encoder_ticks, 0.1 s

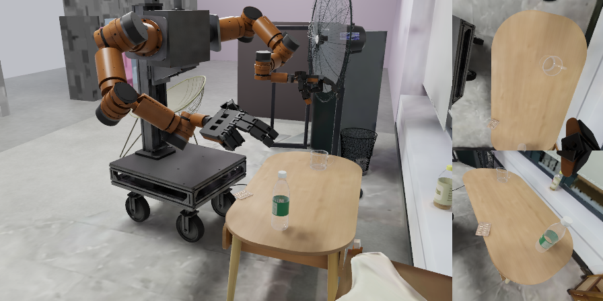R joints 119 -55 28 64 -52 -78 -17, 778 -485 356, 46 61 -64, -62 74 26, 150, tips -94 -46 167, -184 -207 116, -161 -231 110, -37 -91 43, -19 -109 35. L joints -143 -82 -25 74 37 -106 73, 723 226 354, 31 -39 -87, 49 85 -21, 128, tips -94 54 163, -162 190 136, -138 213 133, -37 90 43, -18 109 35. Torso joints 403. Base. Camera 1422 -1662 805, -52 78 -34, 84 55 0
3401,1420,2366,2776,1462,1163,1855,150,-94,-46,167,-184,-207,116,-161,-231,110,-37,-91,43,-19,-109,35,417,1110,1761,2891,2467,843,2876,128,-94,54,163,-162,190,136,-138,213,133,-37,90,43,-18,109,35,403,0,0,2048

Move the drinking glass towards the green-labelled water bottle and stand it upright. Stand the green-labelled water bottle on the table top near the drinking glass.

3399,1413,2368,2765,1455,1165,1861,150,-94,-46,167,-184,-207,116,-161,-231,111,-38,-91,42,-19,-109,34,423,1107,1756,2883,2474,851,2872,127,-94,54,163,-162,190,136,-138,213,133,-37,91,42,-19,109,35,393,0,0,2048
